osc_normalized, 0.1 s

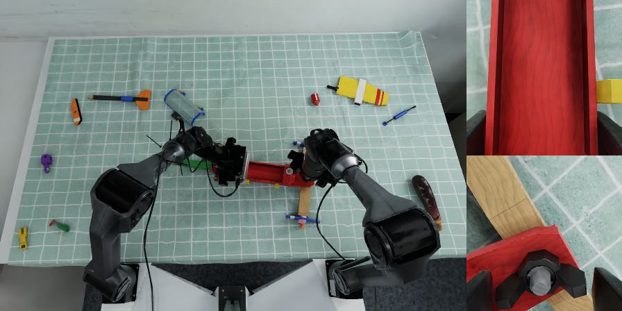R 267 -223 70, -2 -9 -100, -62 -78 8, 59. L 303 -32 23, -11 -56 -82, -98 19 0, 58. Camera 6 0 928, 36 -1 -93, -2 -100 0

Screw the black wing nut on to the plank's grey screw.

[0.000, 0.000, 0.000, 0.000, 0.000, 0.000, -0.15, 0.000, 0.000, 0.000, 0.000, 0.000, 0.000, 0.07]
